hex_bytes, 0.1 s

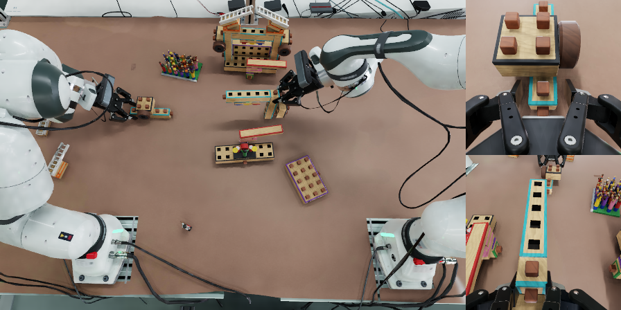R 150 898 533, -75 66 -5, -7 0 100, 32. L -403 1022 540, 70 71 -3, -4 0 -100, 56. Camera 1044, -1 95 33, 100 1 0

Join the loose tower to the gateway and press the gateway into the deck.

800800800800800800FF27FB7EF8068098048066A4
